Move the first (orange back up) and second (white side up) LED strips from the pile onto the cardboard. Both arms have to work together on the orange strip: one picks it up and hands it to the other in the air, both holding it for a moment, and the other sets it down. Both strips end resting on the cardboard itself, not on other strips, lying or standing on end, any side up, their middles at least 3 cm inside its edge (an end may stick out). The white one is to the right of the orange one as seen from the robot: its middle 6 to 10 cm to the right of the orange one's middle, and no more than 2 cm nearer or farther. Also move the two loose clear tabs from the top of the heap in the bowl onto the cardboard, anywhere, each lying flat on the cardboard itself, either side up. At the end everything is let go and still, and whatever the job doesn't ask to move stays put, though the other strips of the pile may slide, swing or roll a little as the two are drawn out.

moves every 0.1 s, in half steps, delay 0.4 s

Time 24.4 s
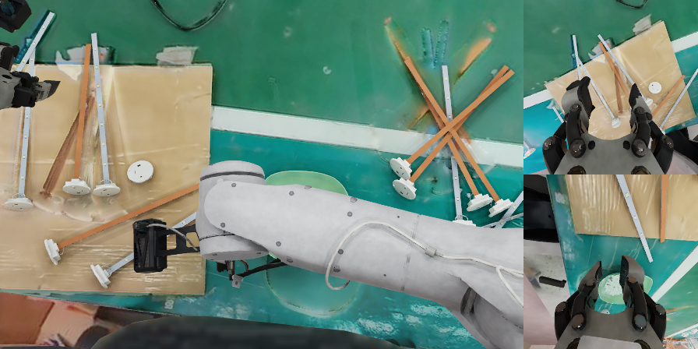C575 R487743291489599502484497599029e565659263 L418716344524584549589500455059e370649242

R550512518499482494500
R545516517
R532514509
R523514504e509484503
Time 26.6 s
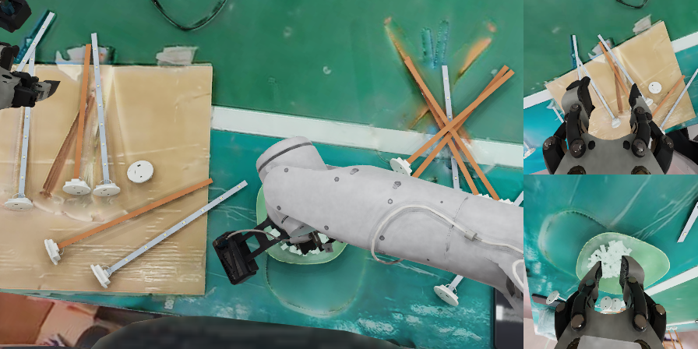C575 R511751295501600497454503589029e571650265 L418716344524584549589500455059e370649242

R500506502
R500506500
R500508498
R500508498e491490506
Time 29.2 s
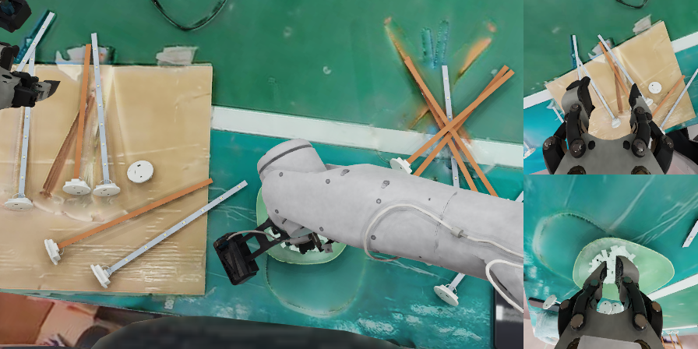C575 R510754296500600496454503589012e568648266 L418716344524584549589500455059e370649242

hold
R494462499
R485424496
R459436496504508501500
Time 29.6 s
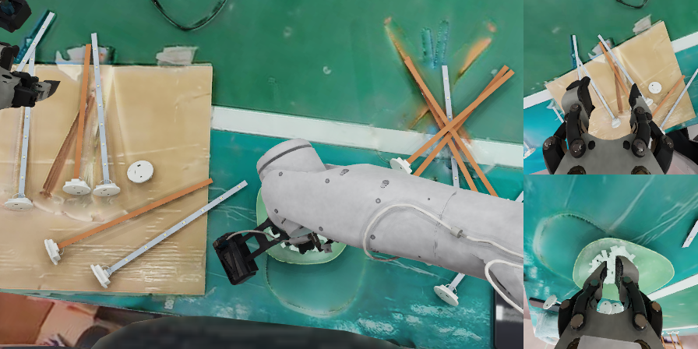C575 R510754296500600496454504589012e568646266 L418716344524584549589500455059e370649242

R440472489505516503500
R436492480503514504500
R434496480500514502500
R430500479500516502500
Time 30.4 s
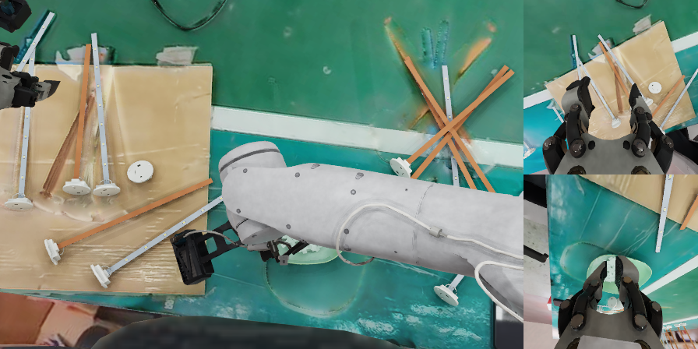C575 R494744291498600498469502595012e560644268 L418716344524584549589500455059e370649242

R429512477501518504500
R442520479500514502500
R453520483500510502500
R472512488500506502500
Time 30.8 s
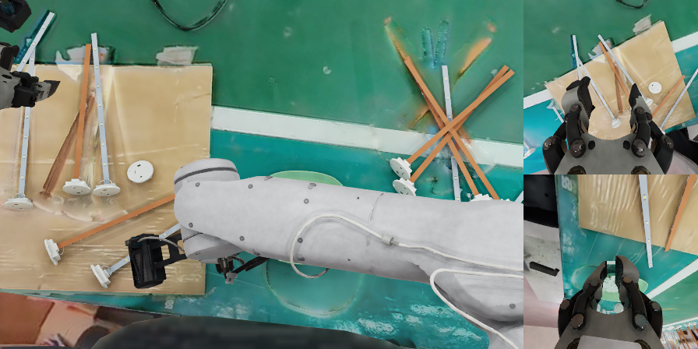C575 R480744287496600500480500598012e551649267 L418716344524584549589500455059e370649242

R485518494
R494524499e493528491
R496524499e494530491
R495518495
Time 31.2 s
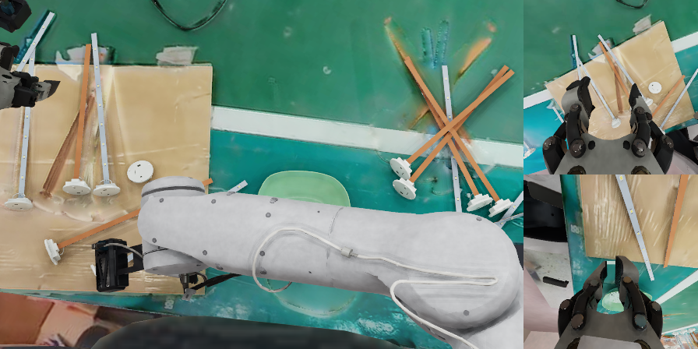C575 R471748284494600500488499599012e544654266 L418716344524584549589500455059e370649242

R498516498
R496514499
R496516499
R498512498
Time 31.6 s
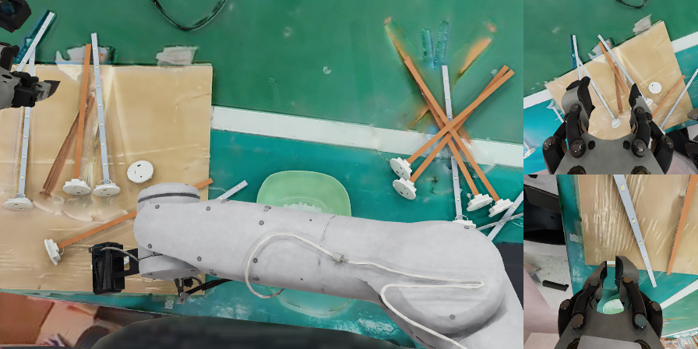C575 R470752284494600500488499599012e543657264 L418716344524584549589500455059e370649242

R500508498500500500514
R500506500500500500512e501518494
R498504500500500500508e501516494
hold
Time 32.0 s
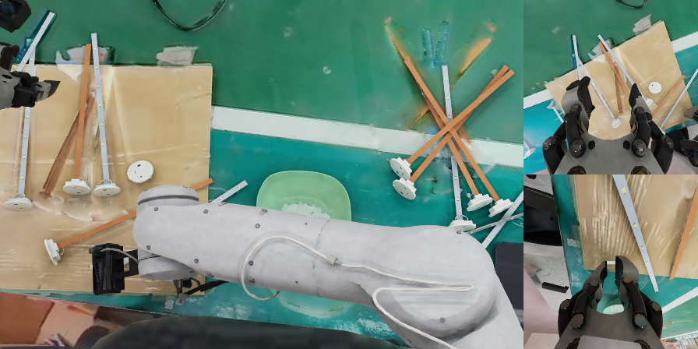C575 R469755284494600500488499599012e542659263 L418716344524584549589500455059e370649242

hold
hold
hold
R502478502
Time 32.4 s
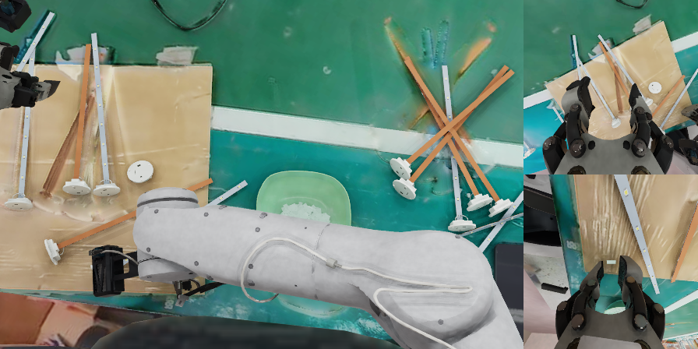C575 R469755284494600500488499599024e542661263 L418716344524584549589500455059e370649242

R502456502
R509438505500504500500
R517434507500508500500
R541454514500528498500
R559478517500544498500
R573494515497548496500
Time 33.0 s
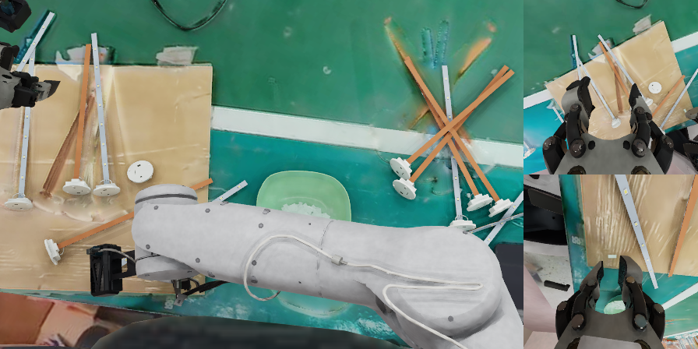C575 R470749283495600499489500599024e545659264 L418716344524584549589500455059e370649242

R573498515497546496500
R574500517497548496505
R577500516497550496505
R577500514495548497500e558486495
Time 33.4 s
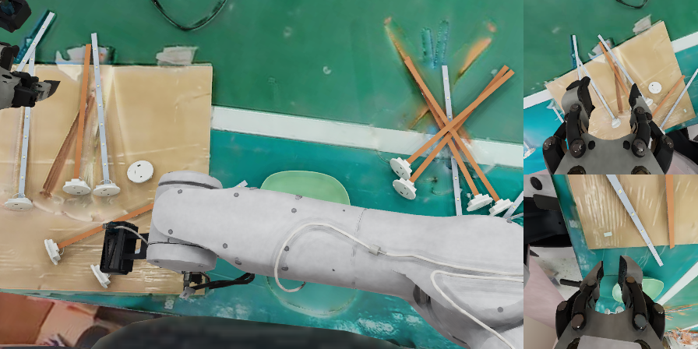C575 R480743285496600500515501599024e554656265 L418716344524584549589500455059e370649242

R575500512495548497500e554482495
R574498519499548496500
R574500517499546496500
R563504514498540498500
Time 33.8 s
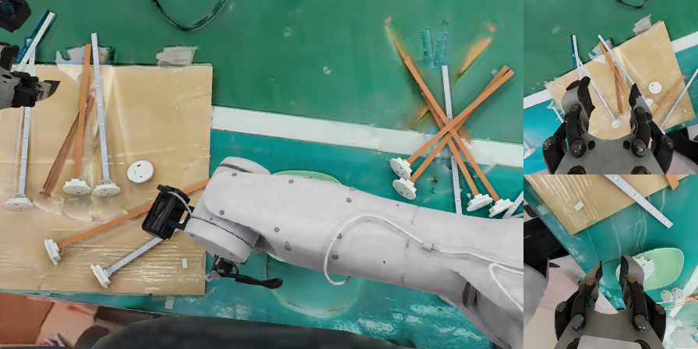C575 R494743288498600498549503587028e565656264 L418716344524584549589500455059e370649242

R554506510498536498500
R548512507498522498500
R542516508500508500500e525490492
R532514507e518488497
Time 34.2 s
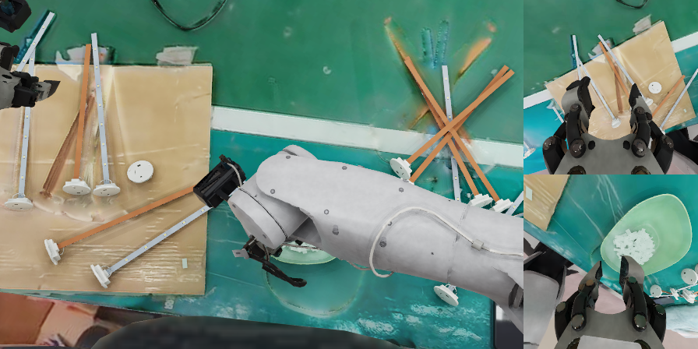C575 R508743291500600497574502567028e575654262 L418716344524584549589500455059e370649242

R528510508
R513504504
R504502501
hold
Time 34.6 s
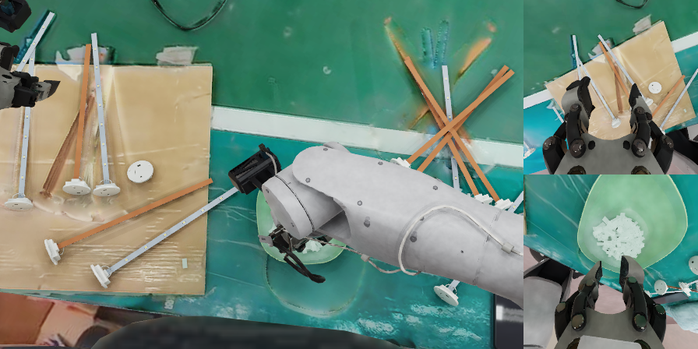C575 R516746292501600496580502560028e580654260 L418716344524584549589500455059e370649242

hold
R500506502502498500500
R499512504504498501500
R499514504
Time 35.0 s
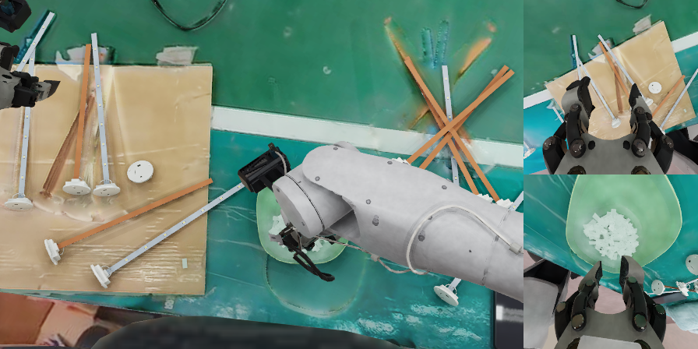C575 R518746292501600496580502560028e581654260 L418716344524584549589500455059e370649242

R499514504504498501500
R499514506
R498516502504496501500
R500516500
R502516498
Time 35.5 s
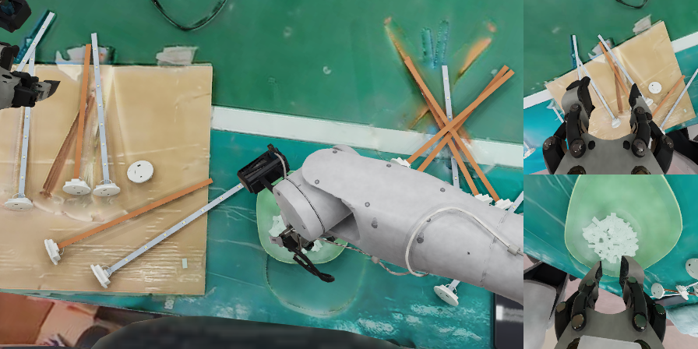C575 R518749294500600499579501561028e581655260 L418716344524584549589500455059e370649242

R500512498
R500510500
R498508500
R500508500
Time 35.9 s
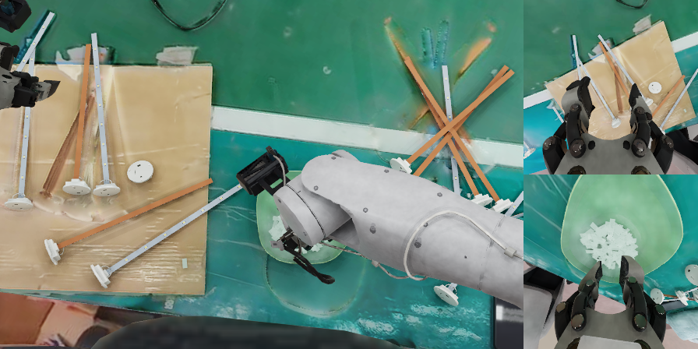C575 R517751294499600501578500562028e581656260 L418716344524584549589500455059e370649242

R500506500
R500508500
R500508500
R500508500
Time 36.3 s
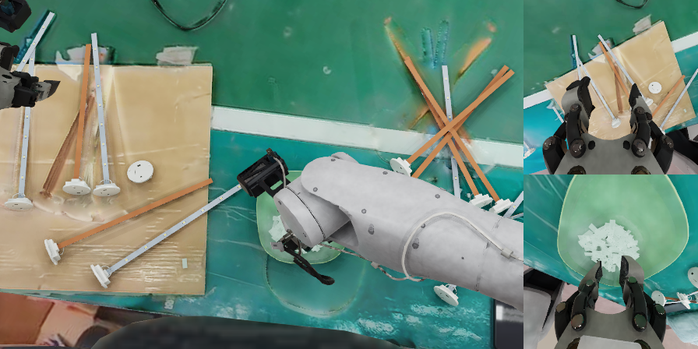C575 R518753294499600501579500562028e580657259 L418716344524584549589500455059e370649242

R500506500
R500500500
hold
hold
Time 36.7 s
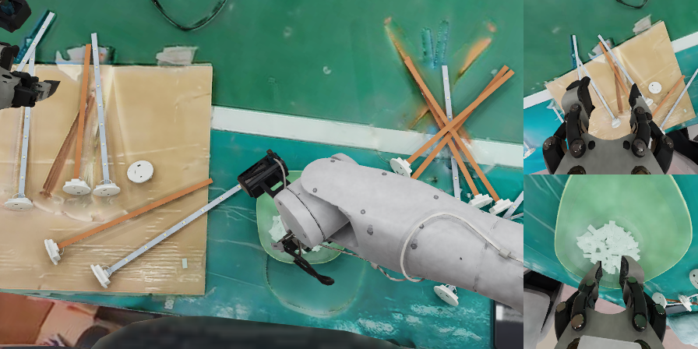C575 R518754294499600501579500562028e580657259 L418716344524584549589500455059e370649242

hold
R500500500500500500495
R500500500500500498495
R500500500500500498495
R500500500500500500495
R502500502500500500495
R502500502500500500495
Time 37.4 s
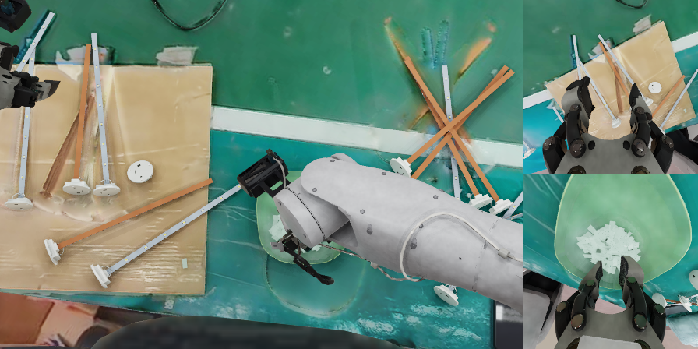C575 R517754294499600501578500562024e580657259 L418716344524584549589500455059e370649242

R500500502500502500495
R500500502500502500495
R500500502500500500495
R500500500500500500495
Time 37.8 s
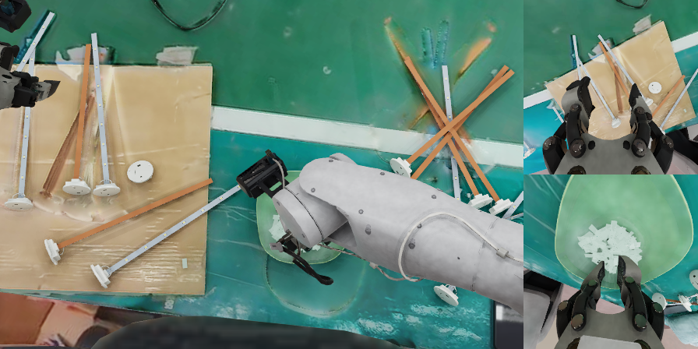C575 R517754294500600501578500562018e580657259 L418716344524584549589500455059e370649242

R500500500500500500495
R500500500500500500495
R500500500500500500495
R493462505500500500508
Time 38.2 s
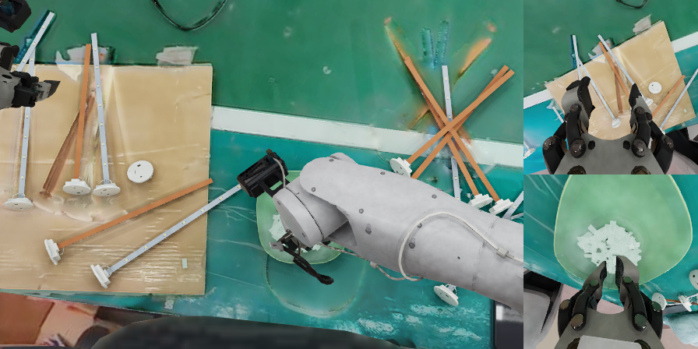C575 R518754294500600501579500562012e580657259 L418716344524584549589500455059e370649242

R485422510
R463434534507494507500
R447472547512488510500
R442494544509486509500
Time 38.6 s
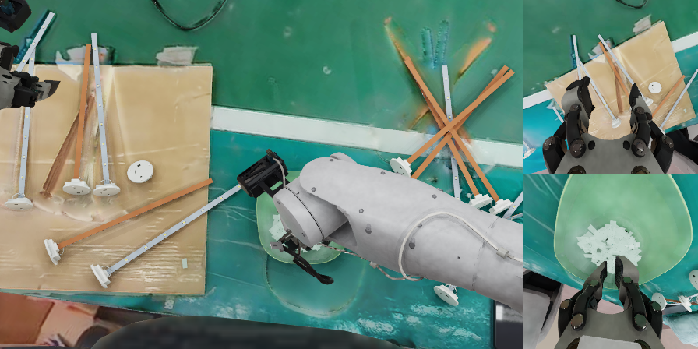C575 R518752293500600499579500562012e579656260 L418716344524584549589500455059e370649242

R438496542507488509500
R436498543510488511500
R436500543510488511500
R458502527505492505500e468518503
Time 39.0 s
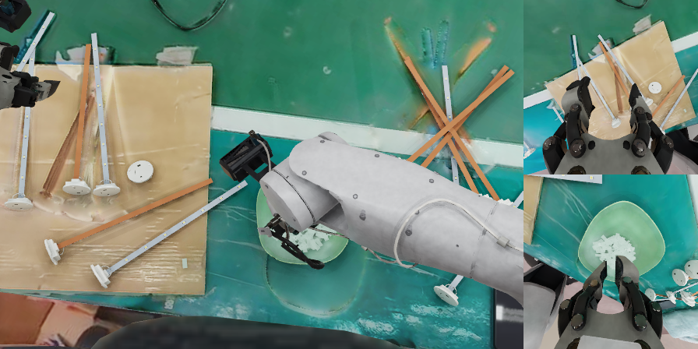C575 R509744301495600505574501567012e576653262 L418716344524584549589500455059e370649242

R456502529505492505500e466520501
R445504535506490509500
R434502543508488511500
R456500529505492507500
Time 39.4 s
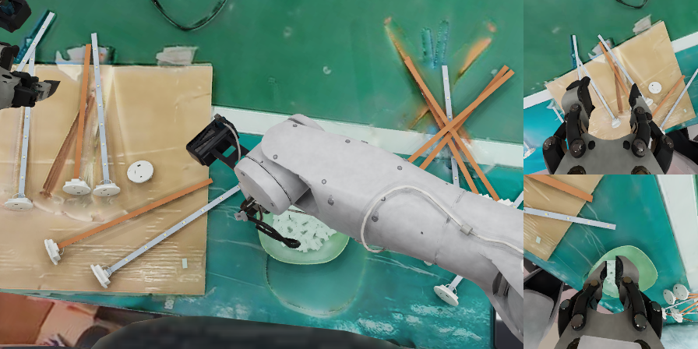C575 R498744309489599510568501573012e567655264 L418716344524584549589500455059e370649242

R456500527505494505500
R447502537507490507500
R434500543510488511500
R456500527507492507500
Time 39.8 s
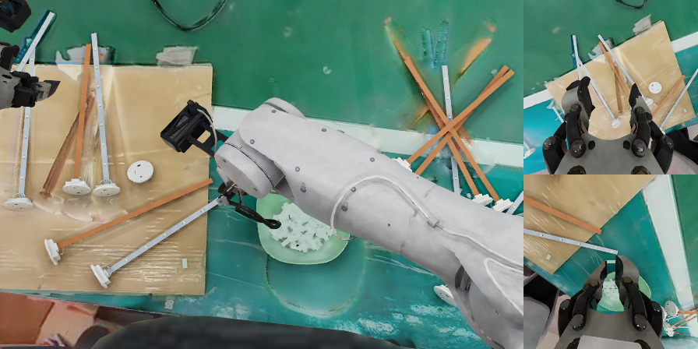C575 R488744316482598512563502578012e559658265 L418716344524584549589500455059e370649242

R461508524505494505500
R458516529505490507500
R458518527507492507500e441520485
R470514517505496505500e459516486
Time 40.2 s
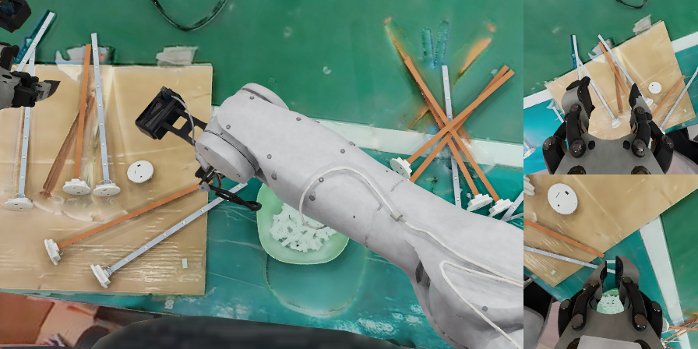C575 R478744323476596516557500582012e549659264 L418716344524584549589500455059e370649242

R480520503
R490524504
R494524503
R494520501
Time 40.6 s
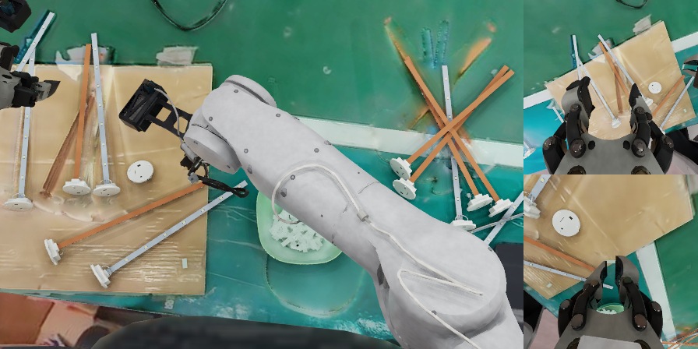C575 R471748328471594518552500585012e540661262 L418716344524584549589500455059e370649242

R496518501
R496516501
R496516501
R496512501
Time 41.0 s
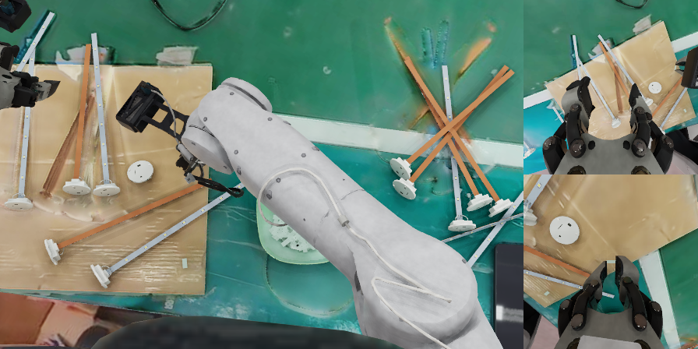C575 R470751329471594518553500585012e535663261 L418716344524584549589500455059e370649242

R496510499500500500514
R498506500500500500512
R498504498500500500508
hold
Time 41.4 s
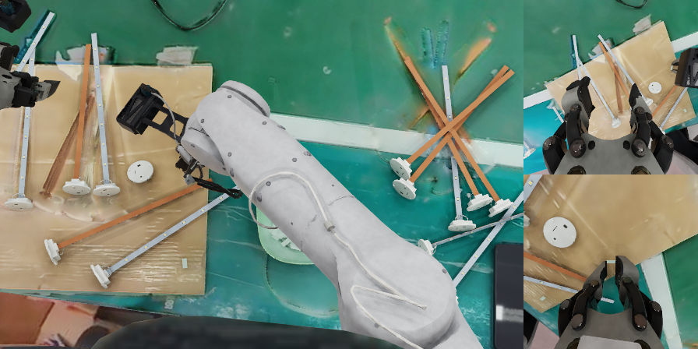C575 R470754329471594518553500585012e531664259 L418716344524584549589500455059e370649242

hold
hold
hold
R502466500
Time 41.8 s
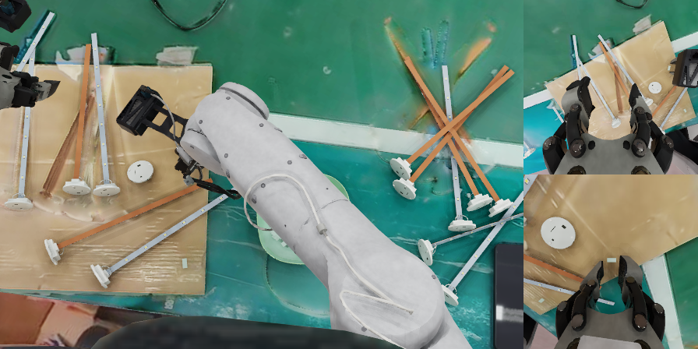C575 R469755329471594518553500585024e531663259 L418716344524584549589500455059e370649242

R504432501
R511410506503498506521
R520410509507500509521
R527414506508500513539
R531414505508500513528
R523448506505500507516e557496501
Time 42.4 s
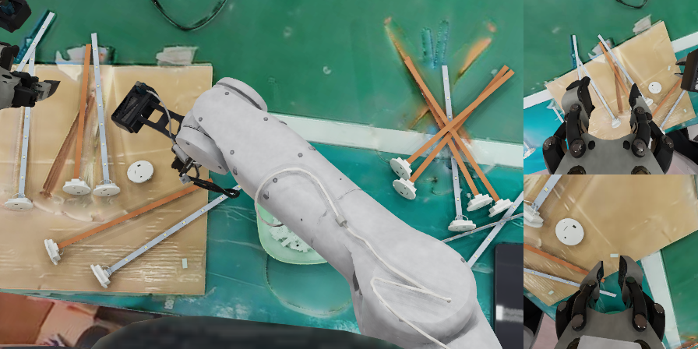C575 R469745328470593519552500585031e540660262 L418716344524584549589500455059e370649242

R513480504e522506497
R502500498
hold
hold
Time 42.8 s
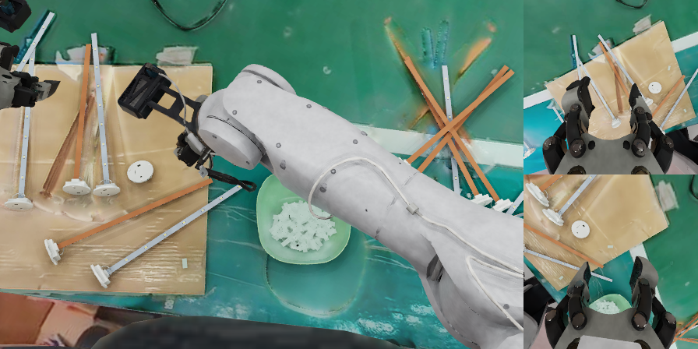C575 R474730329463590524552499585069e555656265 L418716344524584549589500455059e370649242

hold
hold
hold
hold
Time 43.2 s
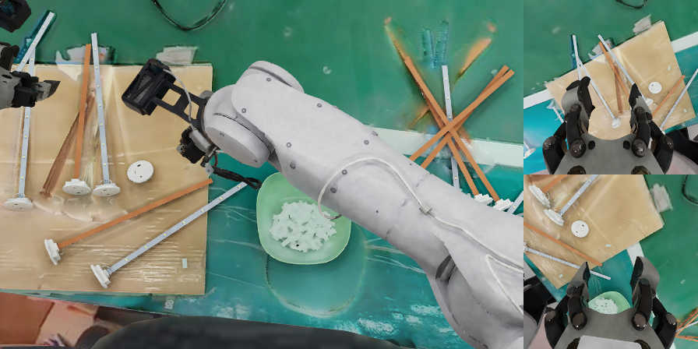C575 R474730329463590523552500585069e557657265 L418716344524584549589500455059e370649242

hold
hold
hold
hold
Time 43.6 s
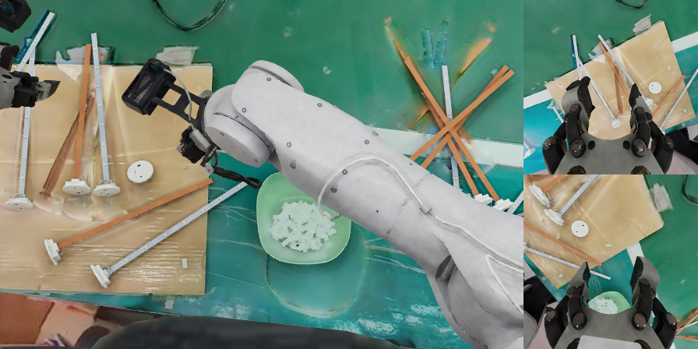C575 R474730329463590523552500585069e557657265 L418716344524584549589500455059e370649242

hold
hold
hold
hold
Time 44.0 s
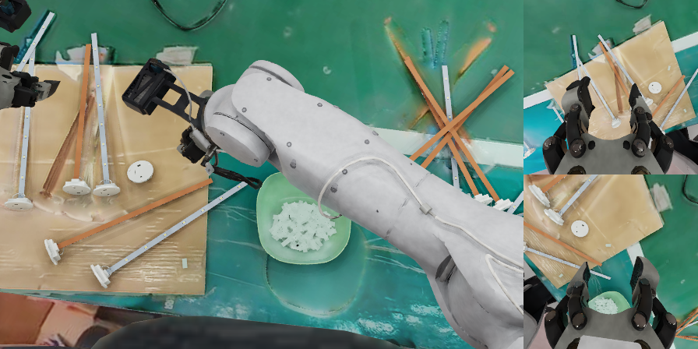C575 R474730329463590523552500585069e557657265 L418716344524584549589500455059e370649242

done
